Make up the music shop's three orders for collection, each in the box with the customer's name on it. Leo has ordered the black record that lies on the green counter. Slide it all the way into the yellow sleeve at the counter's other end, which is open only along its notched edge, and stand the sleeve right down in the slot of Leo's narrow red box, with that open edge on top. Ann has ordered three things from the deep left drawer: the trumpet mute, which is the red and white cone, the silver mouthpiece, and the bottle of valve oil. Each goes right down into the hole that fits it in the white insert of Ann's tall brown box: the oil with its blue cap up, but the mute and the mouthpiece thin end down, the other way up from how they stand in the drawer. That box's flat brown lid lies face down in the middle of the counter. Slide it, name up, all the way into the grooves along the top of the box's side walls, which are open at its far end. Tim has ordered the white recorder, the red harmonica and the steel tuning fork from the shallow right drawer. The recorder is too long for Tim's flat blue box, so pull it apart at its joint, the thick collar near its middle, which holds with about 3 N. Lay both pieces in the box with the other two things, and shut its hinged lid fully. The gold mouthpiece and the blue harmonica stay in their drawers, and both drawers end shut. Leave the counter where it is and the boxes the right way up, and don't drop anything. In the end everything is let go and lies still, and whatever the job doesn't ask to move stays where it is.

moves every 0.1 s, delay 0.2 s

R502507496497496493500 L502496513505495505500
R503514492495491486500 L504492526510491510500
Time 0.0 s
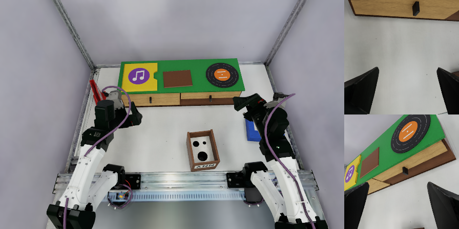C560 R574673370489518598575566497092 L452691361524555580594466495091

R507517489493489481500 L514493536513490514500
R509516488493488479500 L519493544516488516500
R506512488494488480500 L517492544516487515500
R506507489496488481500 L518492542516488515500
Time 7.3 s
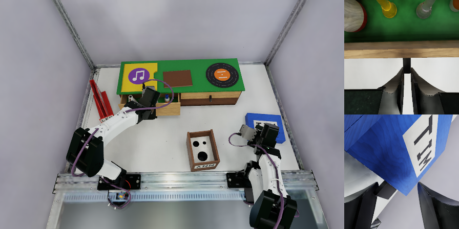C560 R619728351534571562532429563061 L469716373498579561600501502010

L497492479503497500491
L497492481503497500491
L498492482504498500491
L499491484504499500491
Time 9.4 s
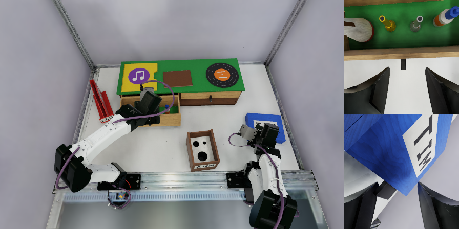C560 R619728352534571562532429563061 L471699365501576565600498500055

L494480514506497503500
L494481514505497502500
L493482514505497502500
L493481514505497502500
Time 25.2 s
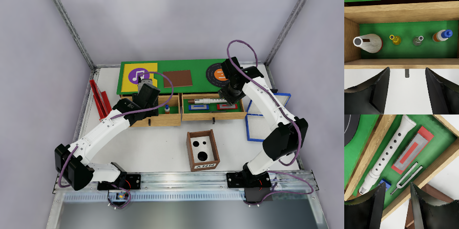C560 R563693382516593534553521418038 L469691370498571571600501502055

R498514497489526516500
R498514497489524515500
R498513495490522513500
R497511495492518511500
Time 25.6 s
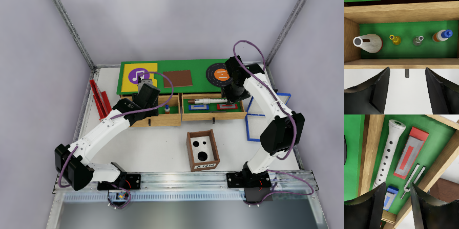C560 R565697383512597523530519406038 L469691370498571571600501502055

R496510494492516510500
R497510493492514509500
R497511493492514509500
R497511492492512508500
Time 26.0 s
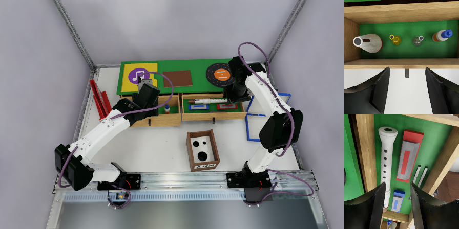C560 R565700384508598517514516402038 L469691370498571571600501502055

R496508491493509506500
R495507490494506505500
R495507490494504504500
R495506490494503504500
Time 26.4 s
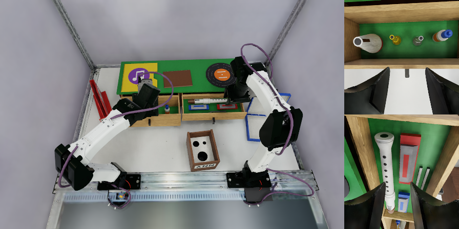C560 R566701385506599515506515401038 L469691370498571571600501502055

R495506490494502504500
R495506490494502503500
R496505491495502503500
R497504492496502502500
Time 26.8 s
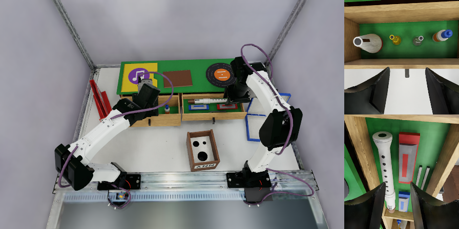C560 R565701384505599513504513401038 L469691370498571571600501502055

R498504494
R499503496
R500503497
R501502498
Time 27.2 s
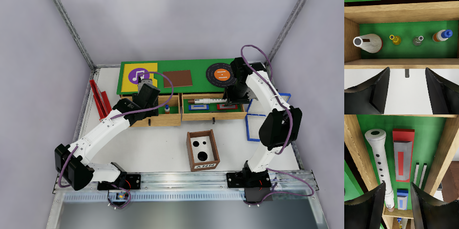C560 R564702383503599511502510401038 L469691370498571571600501502055

hold
hold
hold
hold
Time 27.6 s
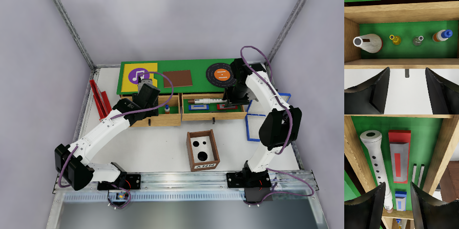C560 R564703382503600509502509400038 L469691370498571571600501502055

R501505500499499500500
R502510500497499500500
R502510499497499500500
R501512500496500499500
R501512500496499500500
R500512501496499500500
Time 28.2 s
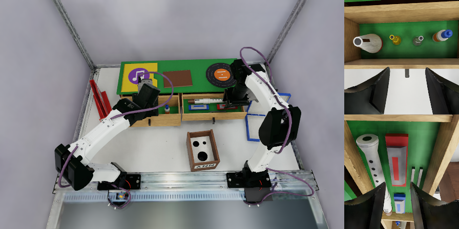C560 R565705382504600506501506400038 L469691370498571571600501502055

R500509501
R500508501
R500508501498499500500
R500510501497499500500
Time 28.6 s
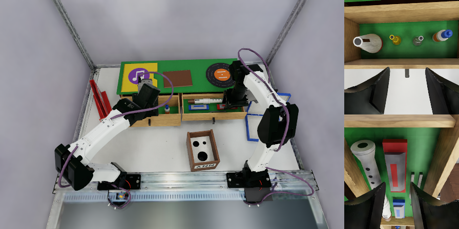C560 R565708382504600503501503400038 L469691370498571571600501502055

R500511502497499500500
R500508502
R500504502
R500503502
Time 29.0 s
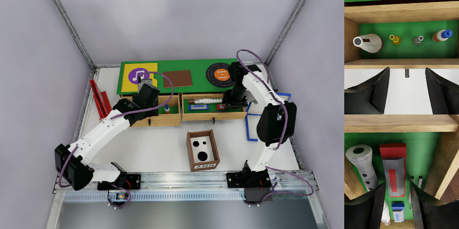C560 R565710381504600500501500400038 L469691370498571571600501502055

R500503502
R500503502
R500503502
R500503502
R500503502
R500503502
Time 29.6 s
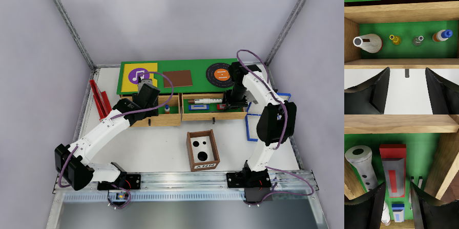C560 R565710381504600500501500400038 L469691370498571571600501502055

R500503502
R500487502506499500500
R500471503511499501500
R500471503511499501500
R500472502510499500500
R500477502509500500500
R500482502507500500500
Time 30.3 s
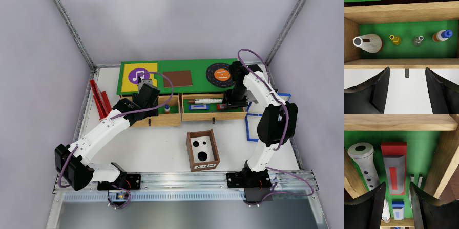C560 R565707381503600503502503400038 L469691370498571571600501502055

R500484502506500500500
R500484502506500500500
R500485502506500500500
R500489502505500500500
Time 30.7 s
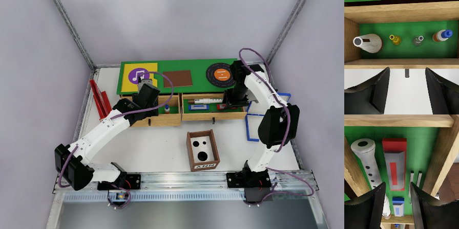C560 R565706381503600505502505400038 L469691370498571571600501502055

R501494503
R501499503
R501501503
R500501503
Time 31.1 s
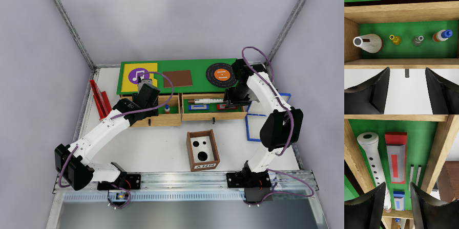C560 R565702381502600509502509400038 L469691370498571571600501502055

R500501502
R500501502
R499501502
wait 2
R500503500
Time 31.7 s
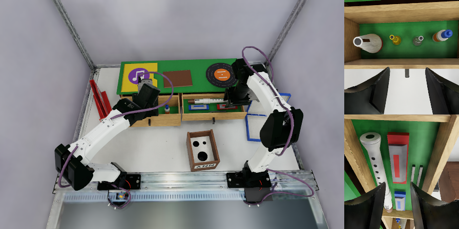C560 R565702382502599511502511401038 L469691370498571571600501502055

R500503500
R500503500
R500503500
R500502499
hold
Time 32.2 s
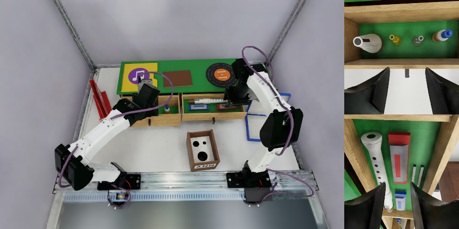C560 R565703382503599510502510401038 L469691370498571571600501502055

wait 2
R500505500498500499500
R499511500496500499500
R499511500496499499500
R499512500495500499500
R499510500496500499500
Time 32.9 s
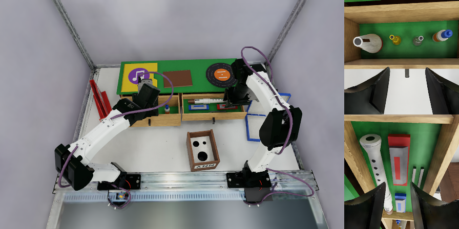C560 R565705382503600507502507400038 L469691370498571571600501502055

R499510499496500499500
R499507499497500500500
R500506499497500500500
R499507499497500500500
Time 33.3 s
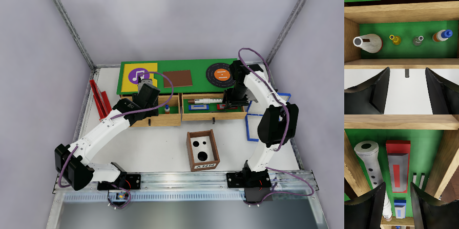C560 R565708382504600504502503400038 L469691370498571571600501502055

R499509499496500500500
R499509499496499500500
R500506499
R499502499
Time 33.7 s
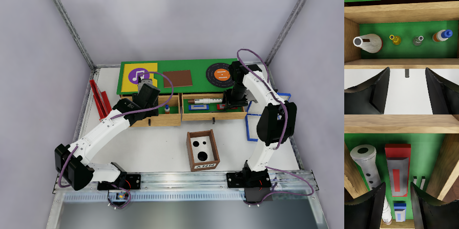C560 R565710382504600501502501400038 L469691370498571571600501502055

R499500499
hold
hold
R499499499499500500462
R499500499499500500462
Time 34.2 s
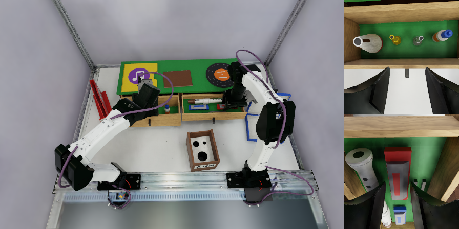C560 R565711382505600500502500400038 L469691370498571571600501502055

R499500499499500500475
R500501498500500500475
R500500498500500500475
R501500491497500500490
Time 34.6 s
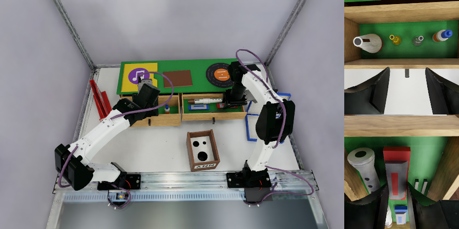C560 R565711383505600500502500400027 L469691370498571571600501502055

R502500484493500499490
R502484486495500499490
R502469489496500499490
R505456485500499500490
R509450479503499500490
R518464462
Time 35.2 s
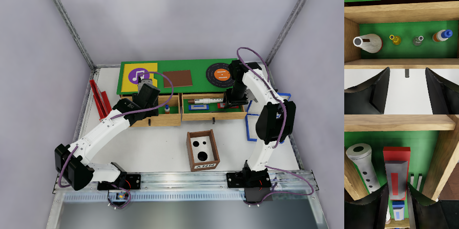C560 R565704383505600500502500400027 L469691370498571571600501502055

R523469453502499499490
R529475451
R534490451
R537501457498499498490
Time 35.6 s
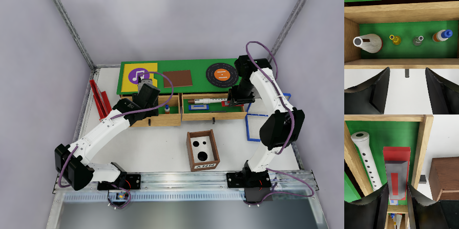C560 R570694374504600504502504400027 L469691370498571571600501502055

R536508464497498498490
R536514470498498497490
R536517474500498497490
R538521476502499497490
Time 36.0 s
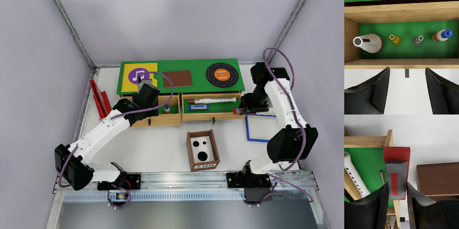C560 R581694363505600502501502400027 L469691370498571571600501502055

R529516484503499497490
R529519490504499496490
R529523495504499496490
R534531493503501496490
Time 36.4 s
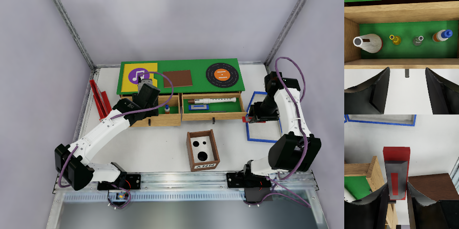C560 R591699356506600501498502400027 L469691370498571571600501502055

R531527494503502496490
R528529497503501496490
R525531498502501497490
R526536497501503497490
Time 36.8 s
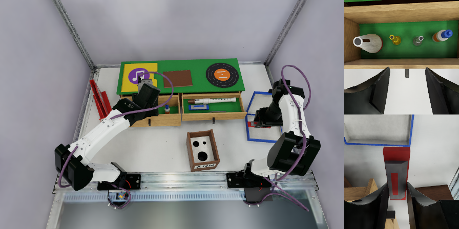C560 R599708354508600501495501400027 L469691370498571571600501502055

R523532497500503498490
R518531500499502498490
R513529502
R510527502499500499490
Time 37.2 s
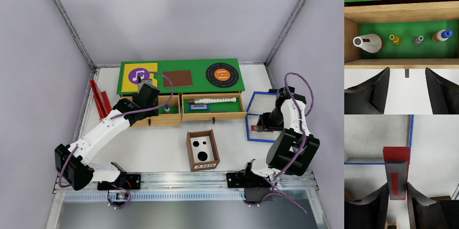C560 R605717353508600500491500400027 L469691370498571571600501502055

R509524500498501499490
R508520499
R507518498
R506517497498501499490
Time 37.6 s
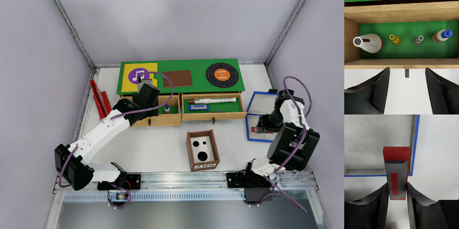C560 R607723354508600498491499400027 L469691370498571571600501502055

R506516496
R506516496
R505516495497501499490
R504512495
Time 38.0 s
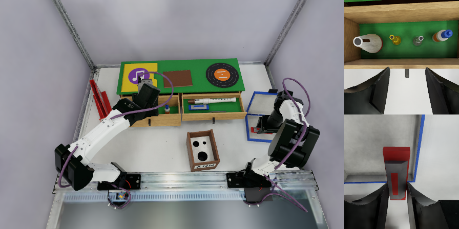C560 R608726355508600498490499401027 L469691370498571571600501502055

R503510495
R503507494
R502506494
R502506494
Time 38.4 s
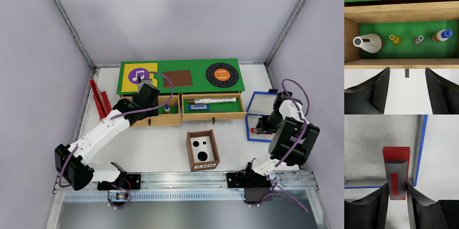C560 R609727355508600497490498401027 L469691370498571571600501502055

R502506494
R502505494
R502504496
R501502498
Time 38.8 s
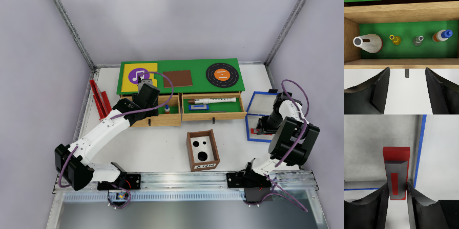C560 R609729354508600496489497401027 L469691370498571571600501502055

hold
hold
hold
hold
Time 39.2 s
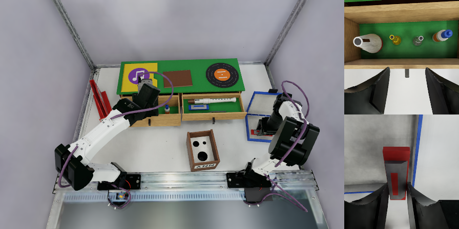C560 R609729354509600495489496401027 L469691370498571571600501502055

R500503501499499502490
R501508502497499503490
R501513503495500504490
R501513504494500504490
R502510507496500503490
R503502509
R503500511500500501490
